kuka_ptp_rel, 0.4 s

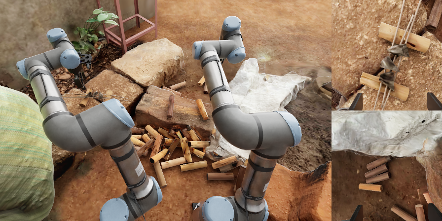R joints -86 -115 -63 -78 81 127, 744 -332 348, 25 -14 -96, -79 55 -28, 88. L joints -58 -116 -65 -91 86 111, 649 443 290, 1 -7 -100, -98 -20 0, 87. Camera -103 31 1100, 57 -4 -82, -3 -100 3

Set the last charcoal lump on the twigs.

L: PTP_REL {A1 0.27, A2 0.13, A3 0.53, A4 -0.88, A5 -0.64, A6 0.29}
L: GRIP(87.4)
